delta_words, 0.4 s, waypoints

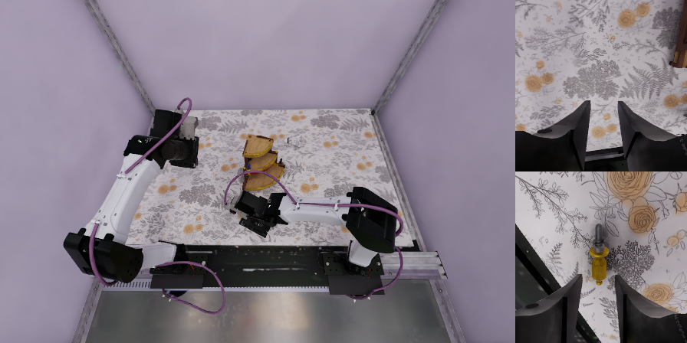R -6 823 247, -31 94 14, 40 0 91, 35. L -239 636 420, 10 82 56, 98 0 -19, 29. Camera 858, -2 86 51, 100 2 0

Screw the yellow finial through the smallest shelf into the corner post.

R left 1 down 16 away 1 tipaway 0 open 1 L down 1 tipaway 0 open 1
